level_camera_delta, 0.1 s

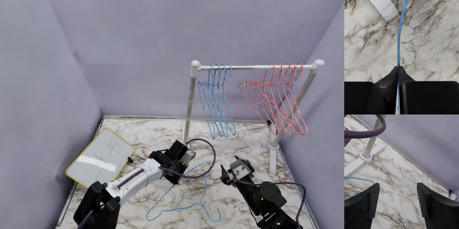R 233 633 350, -36 3 93, 80 -50 33, 63. L 29 792 346, 36 90 24, 75 -12 -65, 3. Camera 896, 1 72 69, 100 -1 0

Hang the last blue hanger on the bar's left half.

R493516491514482477501 L499457512502532483497
